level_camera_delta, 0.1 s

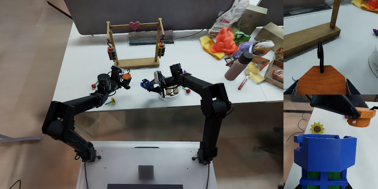R 37 758 471, -94 34 -6, -6 0 100, 38. L -101 727 521, 57 35 74, 82 -18 -54, 52. Camera 865, -1 87 48, 100 1 0

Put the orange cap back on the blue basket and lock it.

R500500500500500500462 L521481483502505487459
